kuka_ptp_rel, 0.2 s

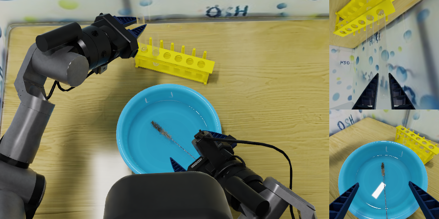R joints 7 -52 33 -136 -12 40 -69, 314 -100 141, 62 48 -62, 61 -79 0, 100. L joints -50 22 -18 -72 55 51 -62, 605 8 236, 57 -60 -57, 74 67 2, 19. Camera 30 -24 1295, 32 -2 -95, -5 -100 0

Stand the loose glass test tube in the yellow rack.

R: GRIP(100.9)
L: PTP_REL {A1 0.35, A2 -0.27, A3 -0.14, A4 0.56, A5 0.13, A6 -0.67, A7 0.69}
L: GRIP(0.0)
